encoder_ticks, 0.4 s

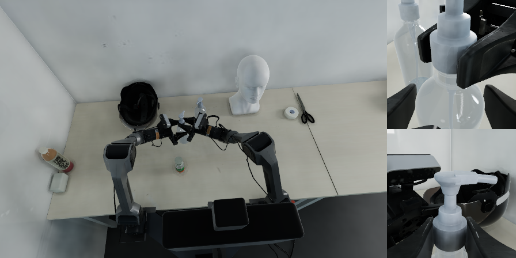R joints 28 124 -66 -42 -62 25, 412 69 177, 43 90 0, 90 -43 -2, 29. L joints -4 119 -61 80 -61 -37, 411 71 128, 33 -89 -30, -94 -34 -1, 66. Camera -161 33 1050, 52 -2 -85, -7 -100 -2
2367,3456,1293,1567,1341,2330,29,1997,3406,1355,2957,1350,1624,66

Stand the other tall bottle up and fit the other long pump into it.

2366,3480,1292,1571,1320,2310,23,1997,3406,1356,2957,1350,1624,60
